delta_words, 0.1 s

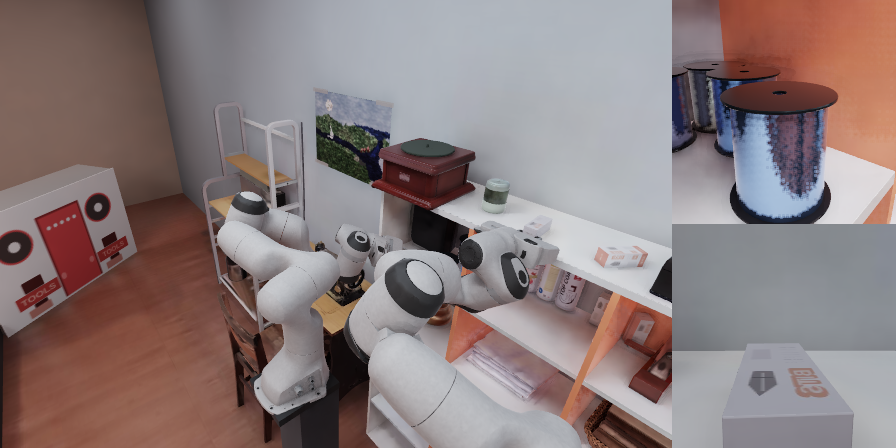R 538 522 913, 79 16 59, 60 -1 -80, 36. L 274 770 1170, 93 33 -16, -17 0 -99, 77. Camera 842, 0 47 88, 100 0 0

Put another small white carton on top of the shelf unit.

R near 5 tipleft 1 close 4 L right 0 open 1
